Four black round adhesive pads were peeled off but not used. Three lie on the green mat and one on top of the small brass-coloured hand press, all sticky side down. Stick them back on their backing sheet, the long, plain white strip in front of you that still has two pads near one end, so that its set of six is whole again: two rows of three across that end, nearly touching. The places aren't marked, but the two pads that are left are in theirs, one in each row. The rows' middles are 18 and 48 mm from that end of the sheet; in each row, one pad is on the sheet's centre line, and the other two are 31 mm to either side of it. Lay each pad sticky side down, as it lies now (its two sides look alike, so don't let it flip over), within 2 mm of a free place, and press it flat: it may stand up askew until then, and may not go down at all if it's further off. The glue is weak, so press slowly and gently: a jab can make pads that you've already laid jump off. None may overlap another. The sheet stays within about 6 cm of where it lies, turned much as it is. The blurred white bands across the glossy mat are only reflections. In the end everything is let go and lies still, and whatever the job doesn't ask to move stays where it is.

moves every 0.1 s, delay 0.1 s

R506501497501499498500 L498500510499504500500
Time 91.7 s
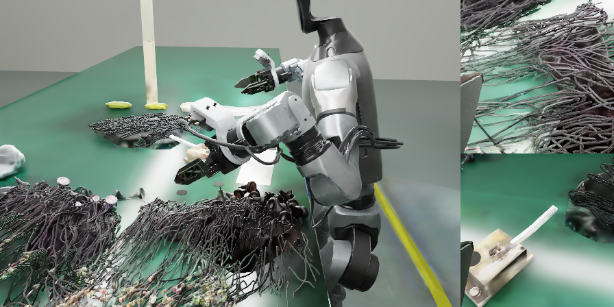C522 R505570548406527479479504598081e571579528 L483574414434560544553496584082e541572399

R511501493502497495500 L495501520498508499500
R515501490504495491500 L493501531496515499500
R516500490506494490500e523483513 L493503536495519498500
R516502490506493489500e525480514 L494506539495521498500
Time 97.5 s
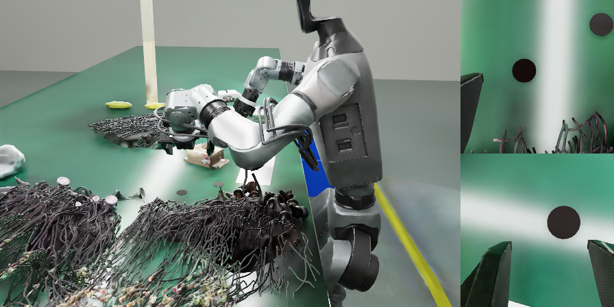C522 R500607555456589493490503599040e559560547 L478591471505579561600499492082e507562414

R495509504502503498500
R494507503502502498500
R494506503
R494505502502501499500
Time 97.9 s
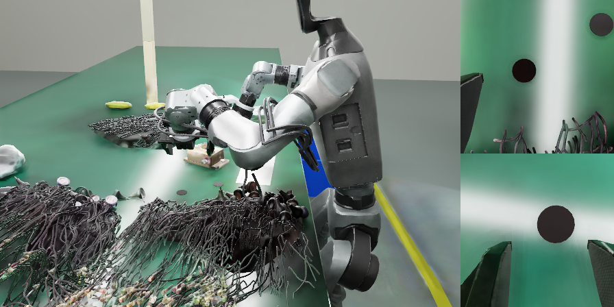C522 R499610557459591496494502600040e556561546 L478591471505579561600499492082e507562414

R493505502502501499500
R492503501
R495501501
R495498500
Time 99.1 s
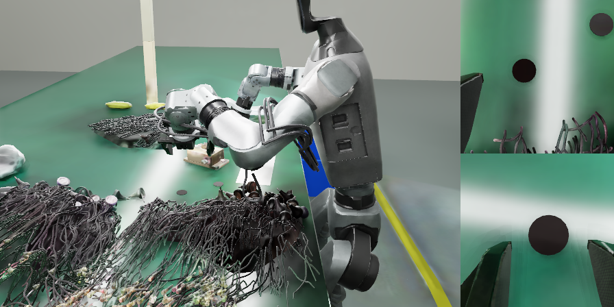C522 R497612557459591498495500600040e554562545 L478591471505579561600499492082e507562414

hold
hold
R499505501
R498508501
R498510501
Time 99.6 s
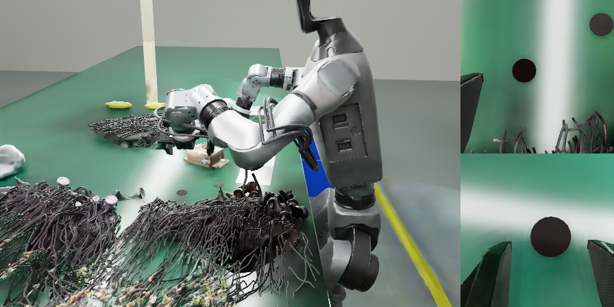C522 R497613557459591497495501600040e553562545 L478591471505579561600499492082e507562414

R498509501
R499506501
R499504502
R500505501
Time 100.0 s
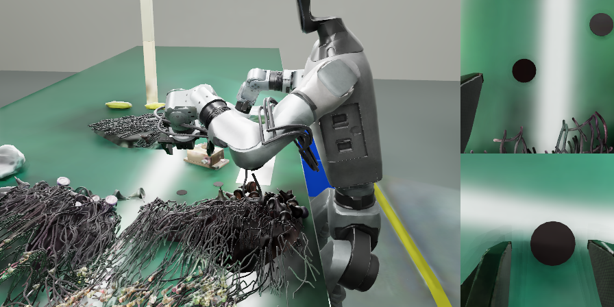C522 R496615557459591497495501600040e553563544 L478591471505579561600499492082e507562414

R500505501
R500505501
R501504501
R500503500
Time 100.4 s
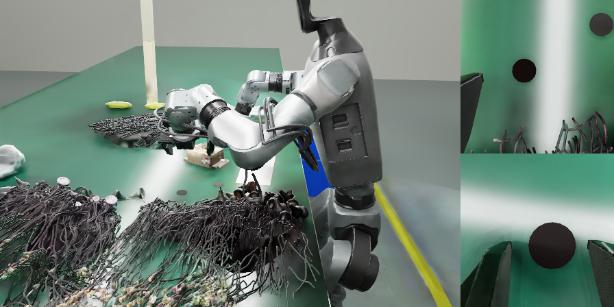C522 R496617557459591497495501600040e553564544 L478591471505579561600499492082e507562414

R501503500
R501503500
R501503500
R502503500
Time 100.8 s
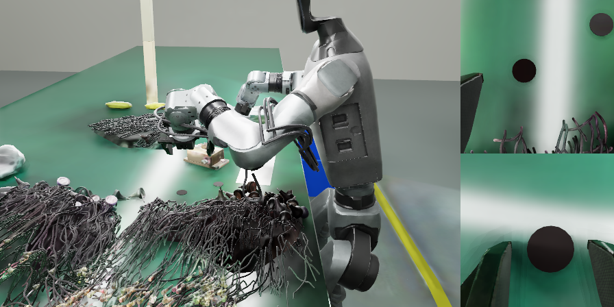C522 R496617558459591498495500600040e552564544 L478591471505579561600499492082e507562414

R502503500
R502503499
R503503499
R502503499
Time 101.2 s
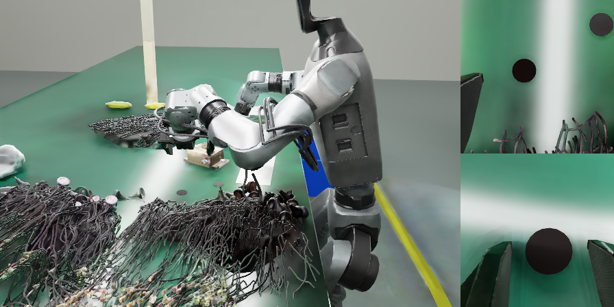C522 R496617558458591498495500600040e552564544 L478591471505579561600499492082e507562414

R502503499
R503503499500501499479
R503503499499501499479
R503502499499501499489
R503503499499501499494
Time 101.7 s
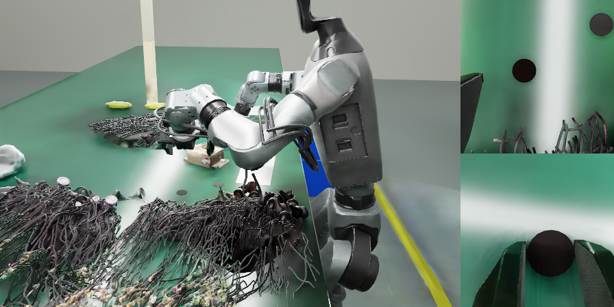C522 R495617558458591498495500600025e552564544 L478591471505579561600499492082e507562414

R503503499499501499494
R503502499499501499494
R503502499499501499505
R503502499
R504497499
R505493499
R516486495
R524479492
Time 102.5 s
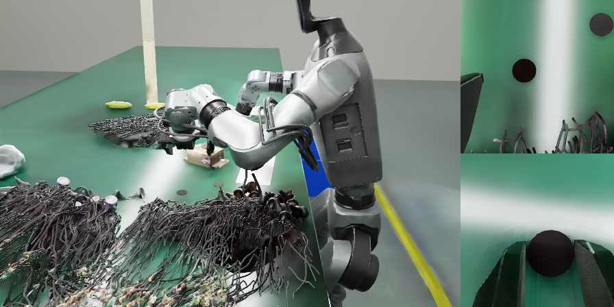C522 R500617557461592498497501600025e555564544 L478591471505579561600499492082e507562414

R524474491
R512476493501498504500
R509486495501499504500
R510494496501499503500
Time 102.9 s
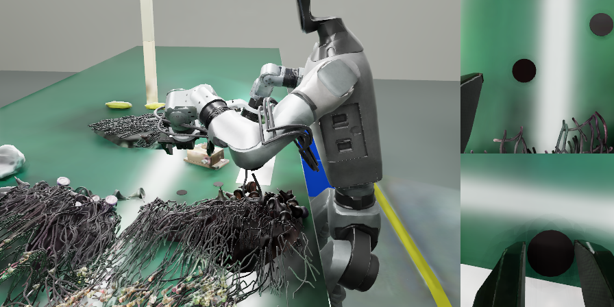C522 R508612554462592497496501600025e564563545 L478591471505579561600499492082e507562414

R511497497501499503500
R507497497501499503500
R504497497501499504500
R503497497501499503500
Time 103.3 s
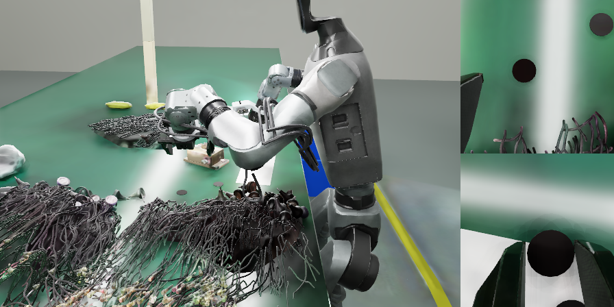C522 R514613553462592498496501600025e569563544 L478591471505579561600499492082e507562414

R503497498501499503500
R502497499
R503497499
R502497499
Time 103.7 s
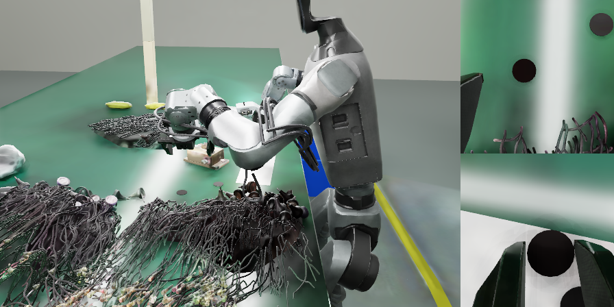C522 R516613552461592498496501600025e572564543 L478591471505579561600499492082e507562414

R500497499
R497496500
R497496501
R497496501
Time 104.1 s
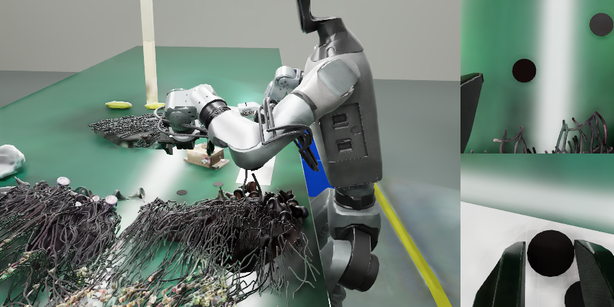C522 R517614551461592498496501600025e573564542 L478591471505579561600499492082e507562414

R497496501
R497496501
R498497501
hold
hold
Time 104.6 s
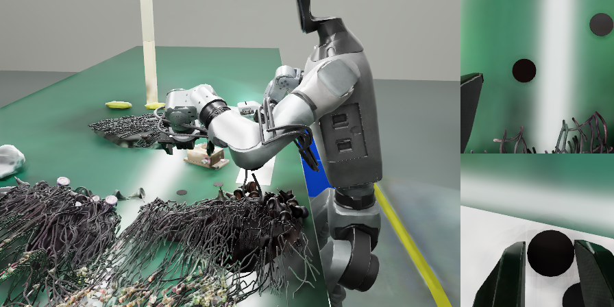C522 R516613551459591498496500600025e573564542 L478591471505579561600499492082e507562414

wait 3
R500503499
R501506498
R502508497
R503508498
R502506500
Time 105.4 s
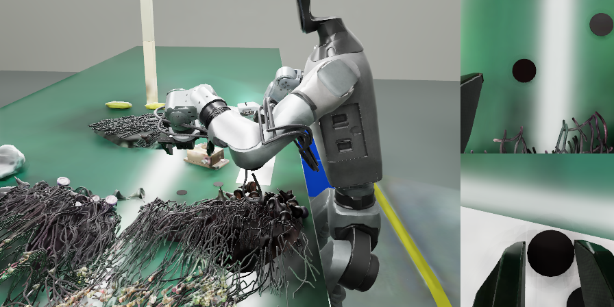C522 R516614551458591498495500600025e574564542 L478591471505579561600499492082e507562414

R501506500
R501506500
R502506500
R501505500
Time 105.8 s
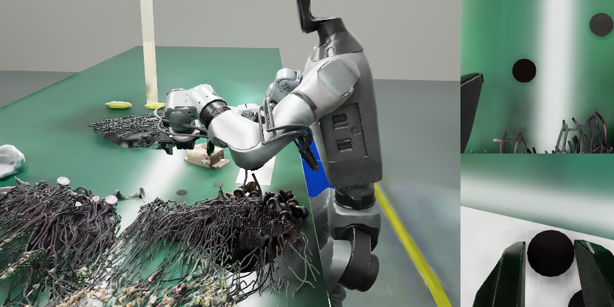C522 R516615551459591498495500600025e574565542 L478591471505579561600499492082e507562414

R501505500
R500506500
R500505500
R500503500
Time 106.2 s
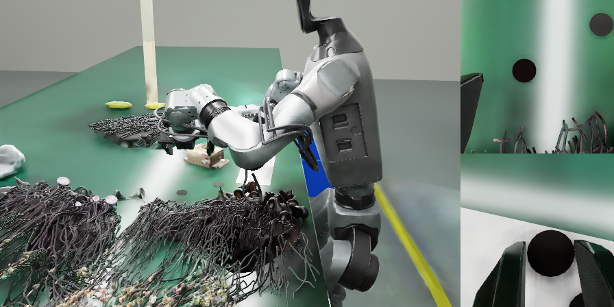C522 R516616551459591498495500600025e573565541 L478591471505579561600499492082e507562414

R501503500
R501503500
R501503500
hold
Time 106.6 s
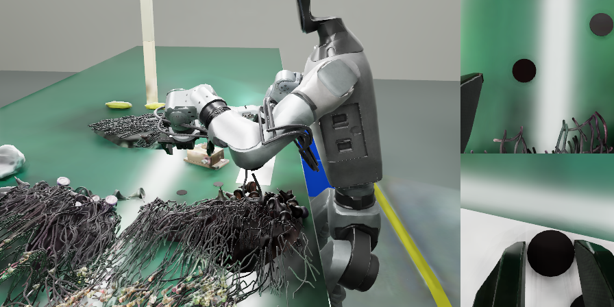C522 R516616551459591498495500600024e573565541 L478591471505579561600499492082e507562414

hold
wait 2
R499500501
R499500501500500500514
R500500501500500500511
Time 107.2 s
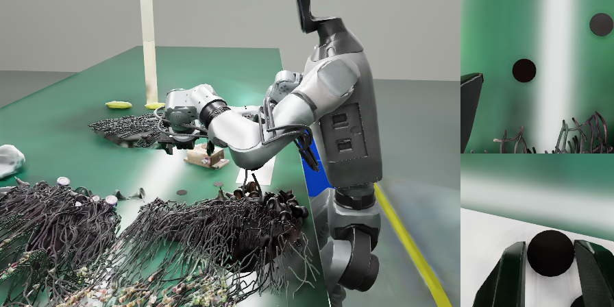C522 R516616550459591497495501600028e573565541 L478591471505579561600499492082e507562414

R500500502501501500506
R500500504
R500500504
R500500504
